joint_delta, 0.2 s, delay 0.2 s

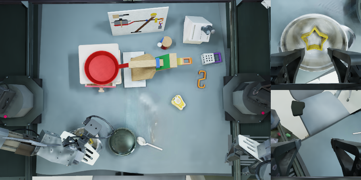R joints 61 -50 62 -7 29 8, -224 -336 180, -64 39 -67, 53 85 0, 60. L joints -30 6 32 -6 51 -82, -179 202 45, -8 4 -100, -57 -82 1, 47. Camera 0 2 848, 5 -1 -100, -1 -100 1

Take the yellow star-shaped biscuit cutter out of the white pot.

R499506492497501502501 L497521511496468506501
